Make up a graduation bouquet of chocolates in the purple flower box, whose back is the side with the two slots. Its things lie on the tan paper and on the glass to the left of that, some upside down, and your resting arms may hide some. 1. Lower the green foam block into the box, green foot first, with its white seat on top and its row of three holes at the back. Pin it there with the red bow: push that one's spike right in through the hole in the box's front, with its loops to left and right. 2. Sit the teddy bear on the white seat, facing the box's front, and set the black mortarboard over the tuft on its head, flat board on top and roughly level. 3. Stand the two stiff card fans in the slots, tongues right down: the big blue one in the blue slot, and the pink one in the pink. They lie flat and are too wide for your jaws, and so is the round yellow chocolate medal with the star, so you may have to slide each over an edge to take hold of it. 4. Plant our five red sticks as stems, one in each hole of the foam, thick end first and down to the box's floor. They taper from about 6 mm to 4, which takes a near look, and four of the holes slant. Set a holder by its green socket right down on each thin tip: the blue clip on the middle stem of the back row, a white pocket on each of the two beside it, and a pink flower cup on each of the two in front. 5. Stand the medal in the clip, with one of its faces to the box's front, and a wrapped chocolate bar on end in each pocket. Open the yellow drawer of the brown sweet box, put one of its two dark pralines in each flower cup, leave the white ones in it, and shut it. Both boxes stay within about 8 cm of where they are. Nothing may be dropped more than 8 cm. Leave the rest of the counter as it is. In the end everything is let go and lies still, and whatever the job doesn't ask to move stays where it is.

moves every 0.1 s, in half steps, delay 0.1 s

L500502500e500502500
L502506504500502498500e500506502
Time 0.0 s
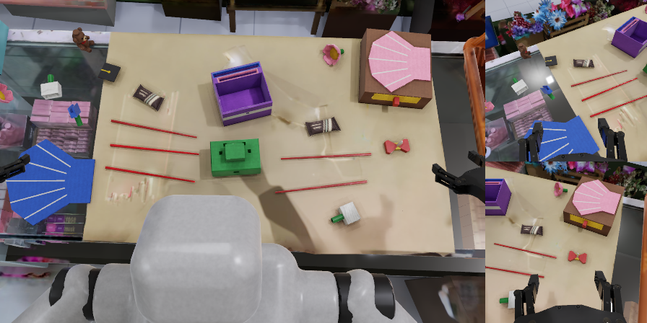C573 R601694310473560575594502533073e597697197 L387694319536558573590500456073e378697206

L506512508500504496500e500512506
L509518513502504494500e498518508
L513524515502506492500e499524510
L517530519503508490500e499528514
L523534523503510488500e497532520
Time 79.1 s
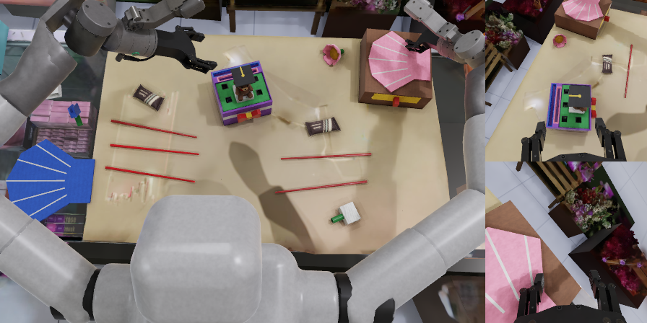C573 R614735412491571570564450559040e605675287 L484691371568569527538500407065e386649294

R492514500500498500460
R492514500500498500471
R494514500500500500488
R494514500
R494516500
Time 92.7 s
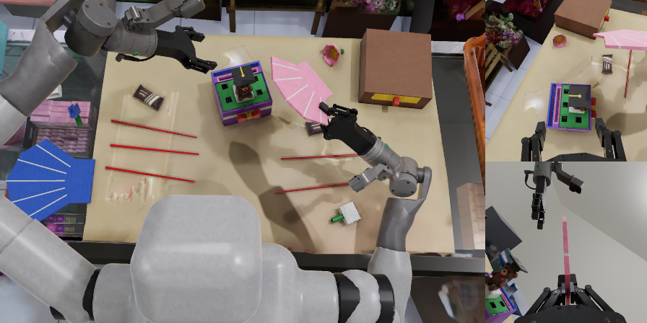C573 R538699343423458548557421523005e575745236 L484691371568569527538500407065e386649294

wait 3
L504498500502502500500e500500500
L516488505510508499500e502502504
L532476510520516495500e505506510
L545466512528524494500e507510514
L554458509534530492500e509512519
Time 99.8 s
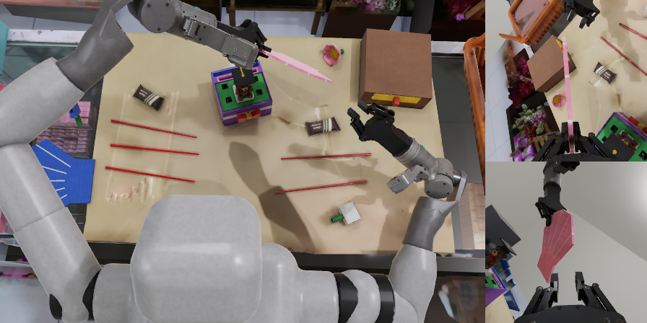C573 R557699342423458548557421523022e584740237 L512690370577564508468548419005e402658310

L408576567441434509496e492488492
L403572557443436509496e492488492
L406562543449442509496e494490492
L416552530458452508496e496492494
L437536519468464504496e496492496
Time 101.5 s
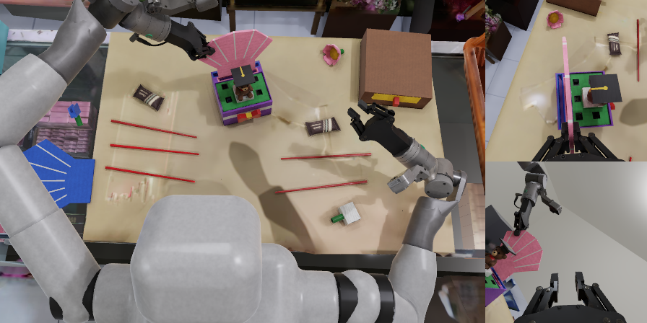C573 R557699342423458548557421523022e584740237 L485710383564576512526494404005e400655308

L504506500
L504506500
L504506500
L504506500498500500496
L504506500
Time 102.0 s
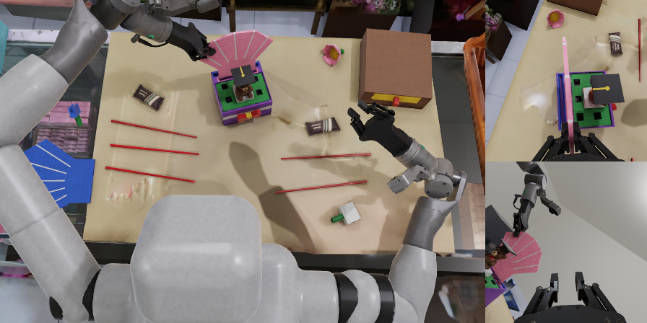C573 R557699342423458548557421523022e584740237 L486711383564576512526494404005e400655308

L502506500
L500508500
L500508500
L500508500
L502508500
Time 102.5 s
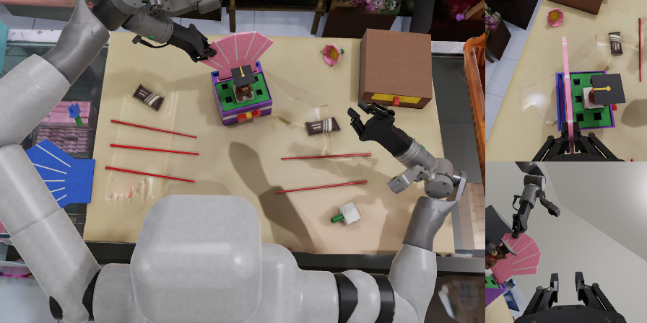C573 R557699342423458548557421523022e584740237 L486712383564576512526493404005e400656309

L502508500
L502508498
L500508498
L500508498
L500508500
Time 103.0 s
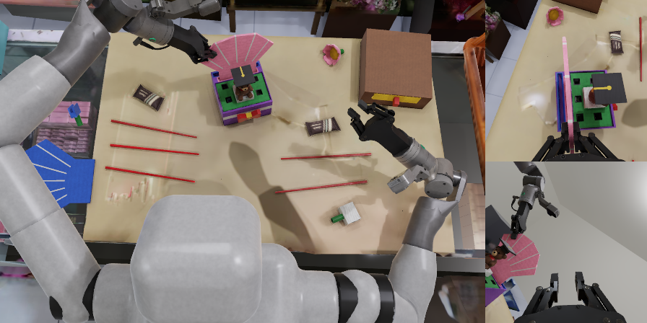C573 R557699342423458548557421523022e584740237 L486714383564576512526493404005e400656309

L502508500
L500506500
L500506498
L500508498
L502508500
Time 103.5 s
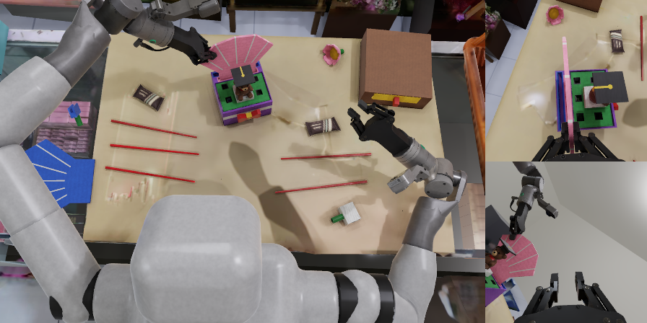C573 R557699342423458548557421523022e584740237 L486715383564576512526493404005e400657309

L502508500
L502508500
L502508500
L502506498
hold
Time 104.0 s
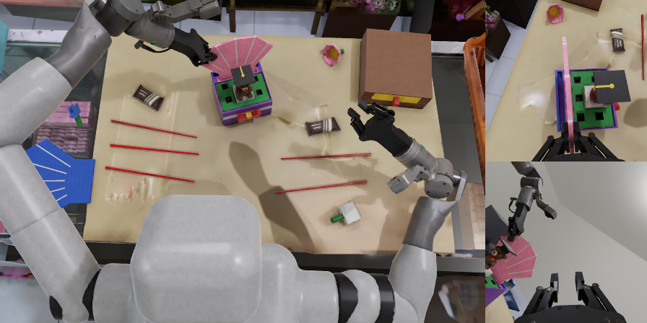C573 R557699342423458548557421523022e584740237 L486717383564576512526493404005e400657309

hold
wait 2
L500512500
L500524498
L500524498
L500520498
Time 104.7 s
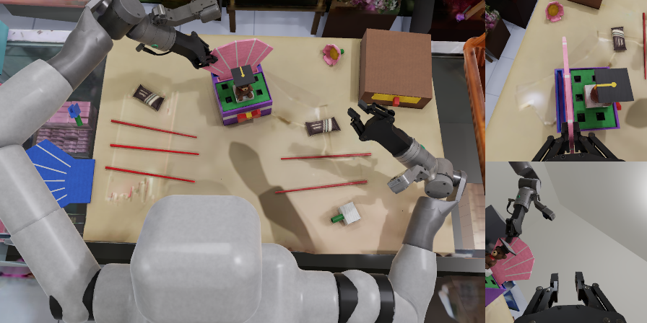C573 R557699342423458548557421523022e584740237 L486720383564576512526493404005e399658309

L500518498
L496510498500500502519
L494500498500502502519
L496494500500502500516
L498496502
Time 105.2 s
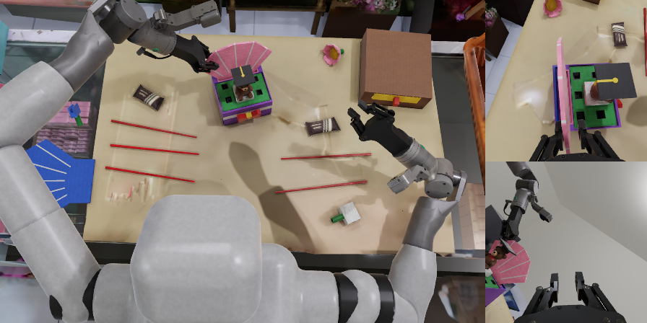C573 R557699342423458548557421523022e584740237 L486722382564576511525493403022e399659309

L492490502
L486482499
L472468506500494502500
L463458512500490502500
L458450534500482504540
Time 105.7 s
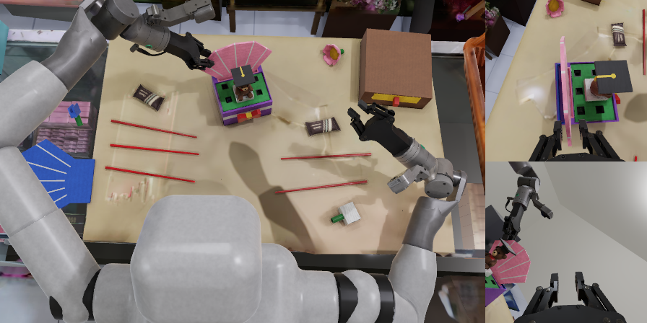C573 R557699342423458548557421523022e584740237 L481717383563577513528493404023e398657308

L455446554500474506540
L474464539500484504535
L491486514500496502516
L498500500500500500507
hold
